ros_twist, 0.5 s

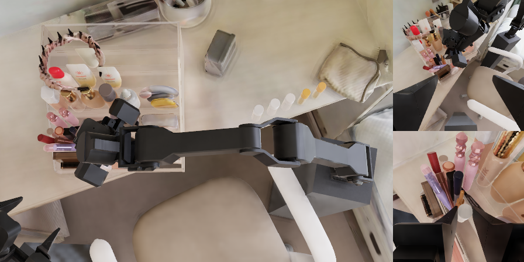R 252 137 118, 53 43 -73, 68 -73 7, 21. L 94 258 292, 42 -65 -63, -84 -54 0, 86. Camera -53 5 1179, 22 -8 -97, -34 -94 0

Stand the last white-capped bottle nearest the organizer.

right_twist: {linear: {x: -0.011, y: -0.009, z: 0.058}, angular: {x: 0.00, y: 0.00, z: 0.00}}
right_gripper: {position: 0.017}
left_twist: {linear: {x: 0.000, y: 0.000, z: 0.000}, angular: {x: 0.00, y: 0.00, z: 0.00}}
left_gripper: {position: 0.086}
